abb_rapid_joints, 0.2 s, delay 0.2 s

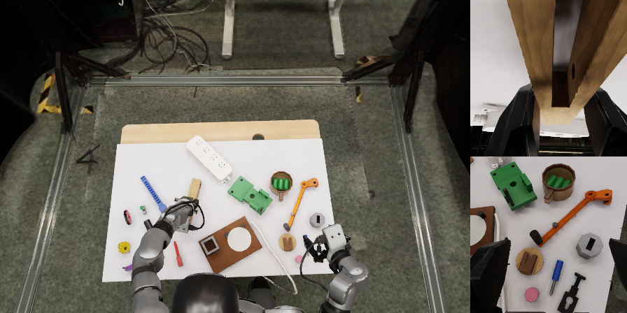R joints 7 -27 -41 -29 0 55 68, 225 -284 210, 72 31 -63, 36 -93 -5, 80. L joints -64 26 -82 58 91 -23 -4, 380 114 37, 49 -13 -86, 24 97 -1, 32. Camera 65 -42 1196, 38 0 -92, -3 -100 -1
T_ROB_R: MoveAbsJ [6.5,-27.4,-40.5,-29.5,0.1,55.3,67.8], vmax, fine, tool0;
T_ROB_R: g_MoveTo 79.8;
T_ROB_L: MoveAbsJ [-63.9,26.5,-82.4,57.9,90.6,-23.4,-4.0], vmax, fine, tool0;
T_ROB_L: g_MoveTo 31.9;

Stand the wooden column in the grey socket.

T_ROB_L: MoveAbsJ [-63.7,26.6,-82.6,57.3,90.6,-23.3,-4.7], vmax, fine, tool0;
T_ROB_L: g_MoveTo 0.0;
